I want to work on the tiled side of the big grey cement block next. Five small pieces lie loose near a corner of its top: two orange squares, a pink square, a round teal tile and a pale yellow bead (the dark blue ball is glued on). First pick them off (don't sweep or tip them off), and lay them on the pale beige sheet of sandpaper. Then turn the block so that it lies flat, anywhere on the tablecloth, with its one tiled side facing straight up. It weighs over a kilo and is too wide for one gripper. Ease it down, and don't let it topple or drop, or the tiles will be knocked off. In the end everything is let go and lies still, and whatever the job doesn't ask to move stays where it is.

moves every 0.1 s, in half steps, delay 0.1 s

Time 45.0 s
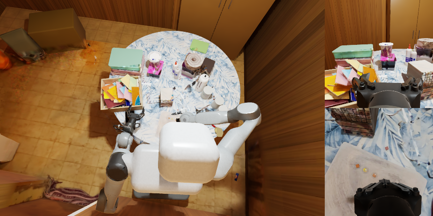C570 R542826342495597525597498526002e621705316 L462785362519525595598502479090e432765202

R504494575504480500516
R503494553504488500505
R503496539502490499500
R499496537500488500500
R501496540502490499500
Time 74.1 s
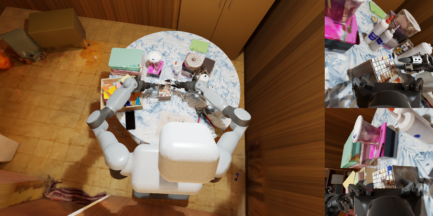C570 R517801414424553538558582502092e617729313 L507805411578554531562433460090e409744311

R482490505494502506500e491480516 L519492501490500494500
R484490504 L521490500489500492500
R484490504497500504500 L521490500486500491500e510456536
R485492501 L521490500485502492500e514450540
R484494500498500505500 L519492501486502494500
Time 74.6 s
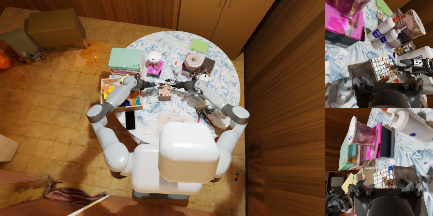C570 R517803415425554538557582496092e615727315 L507806412579555527561427470090e410736317

R486496499e494488510 L515496499491502496500
R488498499e492486511 L513500495
R491502496 L511502492e506476515
R491502496 L511502492e504472516
R494504497 L509506491
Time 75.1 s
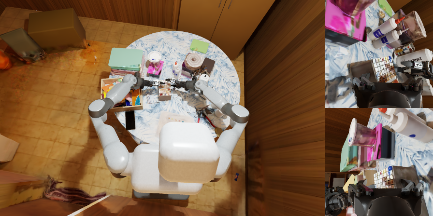C570 R517803416424552538555583496092e614726316 L507806413580554524559424474090e412729322

R497506499 L507508492
R499508498 L505510493
R499508498e495492507 L505506493e505486509
R498506496e497492506 L507506492e504484507
R498506496 L507504492
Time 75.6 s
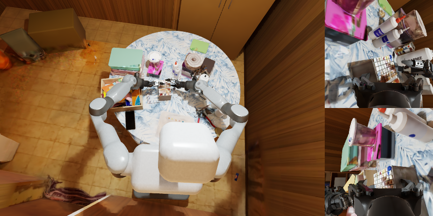C570 R517803416423552538554584496092e614725317 L507807413581554524559423474090e413726324

L507500496
L507498496
L507498496
L507498496
L507498496
L507498496
L505498497
L505498497
L505498497
L505498497
L505498497
L505498497
L504498498
L504498498
L504500498
L504498498
R508500502 L496498497
R515500503 L487500498
R525490505 L476492497
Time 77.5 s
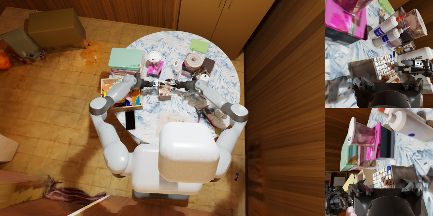C570 R518804416423552537555584496091e614724317 L507807412581554523559423474090e412724324

R536482508 L464484501e481470499
R552446495 L450452488e451446485
R564414484e567436464 L439422476
R550432492e549450474 L459444483
R535472506 L487482493
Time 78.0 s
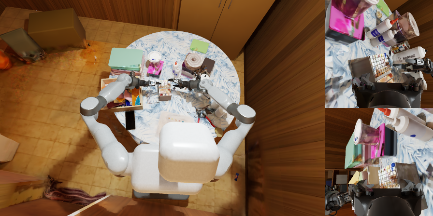C570 R522796412422552535554584496091e620719314 L500797408581554522558423474090e404717321

R520498508 L494504501
R517500507 L486506508
R518500509 L484506508
R513498507 L484504508
R507498505 L488504507
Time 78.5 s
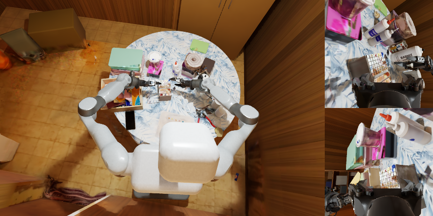C570 R525792412423552536554584496091e622717312 L500795407582553522557423473090e403716320

R505498504 L491502505
R503500501 L494500501
hold
hold
hold
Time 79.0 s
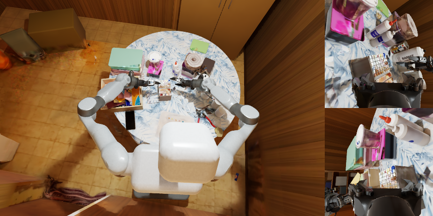C570 R526792412423552537554584496091e623716312 L498795408581554523558423474090e402715320

hold
hold
hold
hold
hold
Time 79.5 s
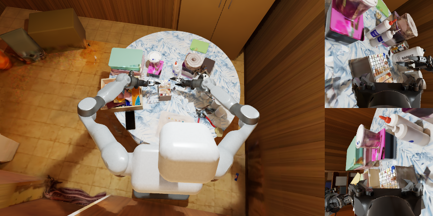C570 R526792412423552537555584496091e623716312 L499795407581554523558423474090e402715320

hold
hold
hold
hold
hold
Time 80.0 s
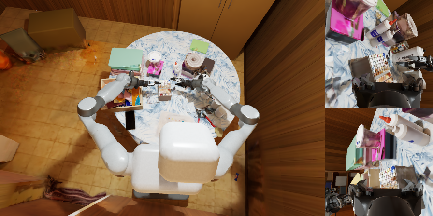C570 R526792412423552537555584496091e623716312 L499795407581554523558423474090e402715320

hold
hold
hold
hold
hold
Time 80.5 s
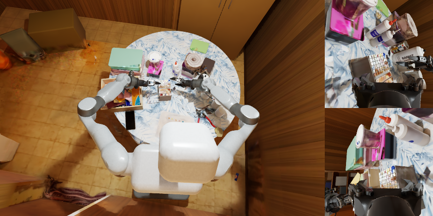C570 R526792412423552537555584496091e623716312 L499795407581554523558423474090e402715320

done
